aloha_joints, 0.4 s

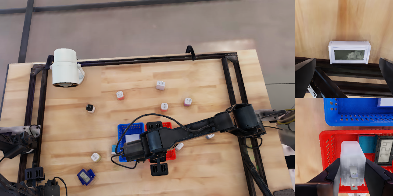R joints 9 122 101 -72 0 8, -64 -66 86, 1 -2 -100, 100 2 1, 25. L joints -59 86 46 -57 13 -64, -191 393 46, -2 24 -97, -99 -10 -1, 78. Camera -152 -25 942, 33 -2 -94, -8 -100 0
[-1.022, 1.507, 0.801, -0.991, 0.229, -1.117, 0.98, 0.163, 2.126, 1.771, -1.248, -0.004, 0.139, 0.32]

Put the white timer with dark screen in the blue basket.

[-1.043, 1.565, 0.731, -0.857, 0.235, -1.124, 0.99, 0.164, 2.149, 1.668, -1.121, -0.008, 0.140, 0.00]
